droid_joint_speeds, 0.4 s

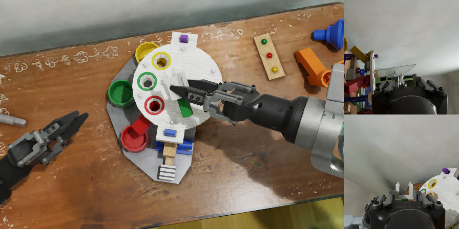R joints 18 30 -80 105 123 -9 -20, 501 -9 234, 36 90 -25, 48 -41 -78, 41. L joints -2 -19 90 -97 -147 11 64, 454 158 223, 56 -79 24, -14 20 97, 34. Camera 308 -7 864, 23 2 -97, 0 -100 -2

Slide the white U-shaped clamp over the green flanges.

[-0.14, -0.04, 0.05, 0.04, 0.35, 0.20, -0.01, 1.00, 0.05, -0.18, -0.04, -0.16, -0.10, -0.29, -0.17, 0.67]
